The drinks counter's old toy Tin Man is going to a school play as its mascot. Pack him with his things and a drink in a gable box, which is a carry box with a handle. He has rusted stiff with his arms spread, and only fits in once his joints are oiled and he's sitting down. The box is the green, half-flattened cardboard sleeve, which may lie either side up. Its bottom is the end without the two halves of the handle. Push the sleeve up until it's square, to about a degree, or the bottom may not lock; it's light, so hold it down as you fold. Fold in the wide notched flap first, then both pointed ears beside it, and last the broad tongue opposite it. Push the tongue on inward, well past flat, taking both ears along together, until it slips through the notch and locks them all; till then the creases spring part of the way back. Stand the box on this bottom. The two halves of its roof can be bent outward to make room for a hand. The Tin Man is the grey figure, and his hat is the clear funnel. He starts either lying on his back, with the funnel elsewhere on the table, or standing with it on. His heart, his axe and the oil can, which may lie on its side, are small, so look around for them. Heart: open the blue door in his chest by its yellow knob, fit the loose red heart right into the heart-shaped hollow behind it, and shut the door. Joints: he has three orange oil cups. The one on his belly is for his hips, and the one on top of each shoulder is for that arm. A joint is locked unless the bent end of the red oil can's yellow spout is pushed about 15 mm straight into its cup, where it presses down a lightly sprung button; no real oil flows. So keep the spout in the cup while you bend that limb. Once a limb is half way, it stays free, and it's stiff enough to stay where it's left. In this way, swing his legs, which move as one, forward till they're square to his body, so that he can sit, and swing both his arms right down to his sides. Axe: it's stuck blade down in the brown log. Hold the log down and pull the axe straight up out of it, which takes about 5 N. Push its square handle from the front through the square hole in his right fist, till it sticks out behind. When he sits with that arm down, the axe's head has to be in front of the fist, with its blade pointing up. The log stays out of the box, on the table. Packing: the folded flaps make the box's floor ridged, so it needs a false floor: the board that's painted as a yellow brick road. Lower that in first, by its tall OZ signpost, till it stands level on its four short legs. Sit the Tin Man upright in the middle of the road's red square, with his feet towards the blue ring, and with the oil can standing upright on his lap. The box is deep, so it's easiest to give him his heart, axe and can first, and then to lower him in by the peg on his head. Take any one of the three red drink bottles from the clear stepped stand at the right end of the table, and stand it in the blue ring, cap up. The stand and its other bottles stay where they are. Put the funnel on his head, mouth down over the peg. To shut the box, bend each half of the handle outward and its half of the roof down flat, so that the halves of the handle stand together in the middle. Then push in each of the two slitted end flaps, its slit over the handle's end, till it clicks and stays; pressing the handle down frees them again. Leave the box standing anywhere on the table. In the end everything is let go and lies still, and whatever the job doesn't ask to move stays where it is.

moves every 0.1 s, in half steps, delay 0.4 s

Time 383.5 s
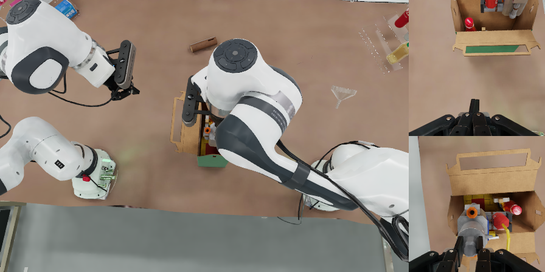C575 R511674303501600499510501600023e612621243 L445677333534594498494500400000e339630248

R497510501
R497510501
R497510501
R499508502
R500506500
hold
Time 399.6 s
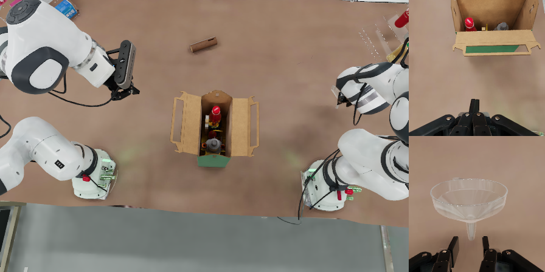C575 R665765361504598517597500476038e627611291 L445677333534594498494500400000e339630248

R508528517
R508526517
R510526517
R511526514
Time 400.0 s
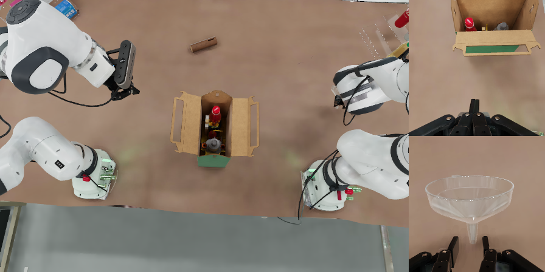C575 R665770361505598521597500475038e637612298 L445677333534594498494500400000e339630248

R512520512
R511514509
R510508507
R513502506
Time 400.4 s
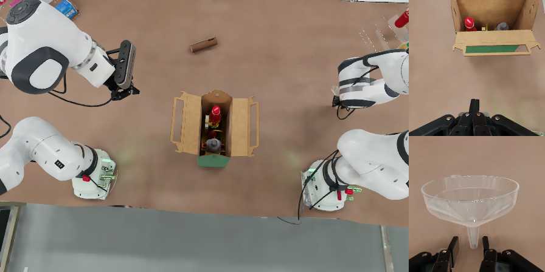C575 R664773362504598521597501475038e644614304 L445677333534594498494500400000e339630248

R511500505
R507500503
R506500501
R507500499
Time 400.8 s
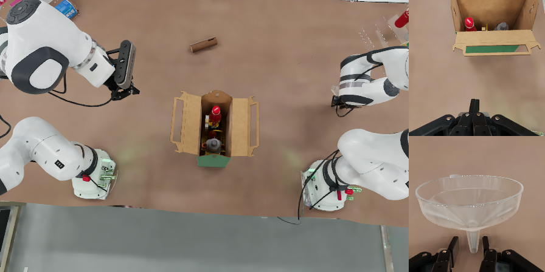C575 R665775363504598521597501475038e648616307 L445677333534594498494500400000e339630248

R507500499
R504502500
hold
Re510500498
